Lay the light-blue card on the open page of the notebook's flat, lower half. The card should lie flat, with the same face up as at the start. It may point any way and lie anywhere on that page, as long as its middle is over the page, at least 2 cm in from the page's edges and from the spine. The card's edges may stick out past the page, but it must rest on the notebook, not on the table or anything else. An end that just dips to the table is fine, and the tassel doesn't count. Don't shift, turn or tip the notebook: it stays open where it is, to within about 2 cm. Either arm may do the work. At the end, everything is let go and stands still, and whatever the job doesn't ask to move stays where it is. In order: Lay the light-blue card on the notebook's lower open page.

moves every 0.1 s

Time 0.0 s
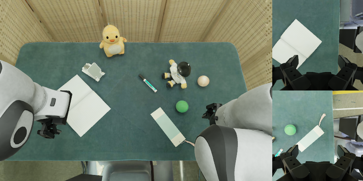C569 R563645267500600498490498400085e553559151 L437646277501600497495497400085e428559161

R504499500 L506502500
R509498500 L512505500500501500500
R519495501 L528511501500504500500
R526493501 L539516501500506500500
R532492502 L553522502500508500500
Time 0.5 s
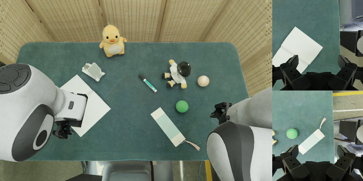C569 R572643268500600498490498400085e553558152 L449651277500600497488497401085e428558165

R534492502 L558524502501510500500
R535492502 L561527502501512500500
R535491502 L560527502500514499500
R532492502 L560528502500515499500
R529493501 L560528503500515500500
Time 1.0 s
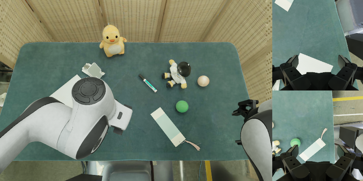C569 R589638269500600498490498400085e554557156 L480665277500600498463498407085e431553182

R520495501 L559529502500515500500
R513496501 L559529503500516499500
R505499500 L557531504501516499500
R502500500 L557532503501516500500
L557533502501515500500
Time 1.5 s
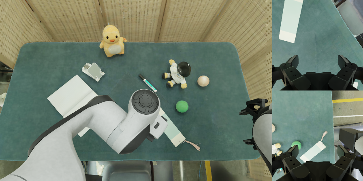C569 R593637269500600498490498400085e554556158 L511681278500600499437499423085e444553207

L556533504500514500500
L554536504500513500500
L554538504500512500500
L551539503501510500500
L548540503501508501500
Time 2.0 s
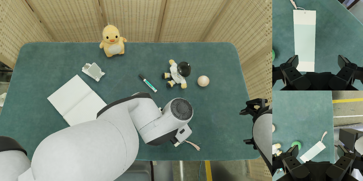C569 R593637269500600498490498400085e554556158 L538701278500600499421500439085e459564230

L537535504501504501500
L529531504
L516519503
L509513502
L504505501
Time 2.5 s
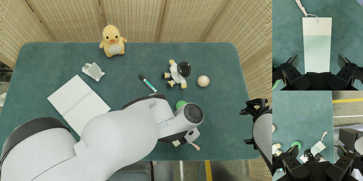C569 R593637269500600498490498400085e554556158 L549712279500600500419500441085e469574239

L501502502
hold
hold
hold
hold
L500506500
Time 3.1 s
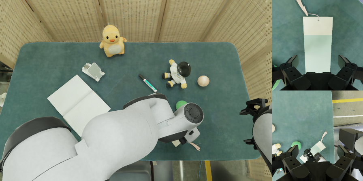C569 R593637269500600498490498400085e554556158 L549713279500600500420500441085e470575240

L500511501
L500518501
L501519501
L501513501
L501507501
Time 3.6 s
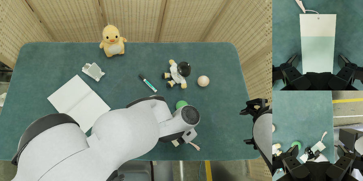C569 R593637269500600498490498400085e554556158 L549720279500600500419500441085e473579242

L500501501500501499493
L500501500500501499493
L499501499500500500489
L499501500500500500494
L500500500500500500489
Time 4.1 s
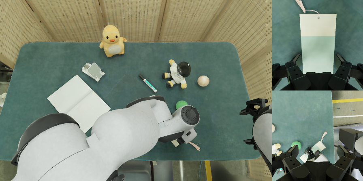C569 R593637269500600498490498400085e554556158 L549720279500600500419500441071e473579242

L500502500500500500493
L500502500500500500460
L499503500500500500460
L499500500500500500460
L499497500500500500460
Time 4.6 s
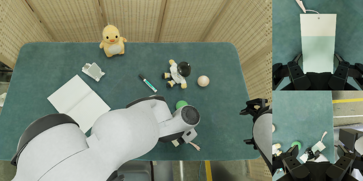C569 R593637269500600498490498400085e554556158 L549720279500600500419500441066e472578242

L499497500
L499498499
L499498499
hold
L500498500
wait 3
L495495499
L490491500
L474483503499498500490
L462478505499495500490
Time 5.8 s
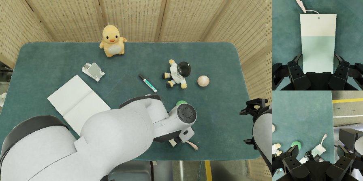C569 R593637269500600498490498400085e554556158 L542715280500600500421500439066e467573239

L446476509500489500490
L440477511501483500490
L437482514500479499490
L437485516500477499490
L438488519500475500490
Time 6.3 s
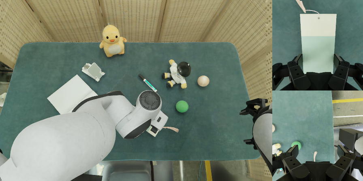C569 R593637269500600498490498400085e554556158 L510704288500600499448500415066e452561230

L438490518500473500490
L439492520500471500490
L437494521500471500490
L438496523501471500490
L440497523501470500490
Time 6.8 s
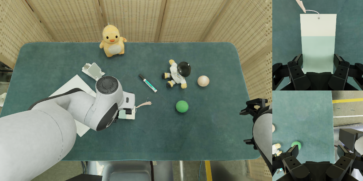C569 R593637269500600498490498400085e554556158 L477701299500600499500499400066e442557225

L439499523500470500490
L439500524500471500490
L439501526500473500490
L440503528500474501490
L442506529499476500490
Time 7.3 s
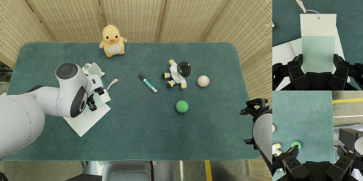C569 R593637269500600498490498400085e554556158 L444701312500600500550500414066e435558230

L442508530500478500490
L443510531500482500490
L445512531500484501490
L457513528500491500490
L466513525
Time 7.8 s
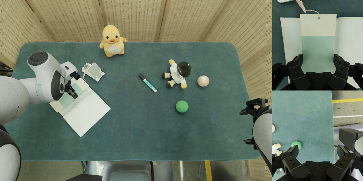C569 R593637269500600498490498400085e554556158 L416707326500600500572500430066e429564242

L481510517
L488507512
L497503505
L500501502
hold
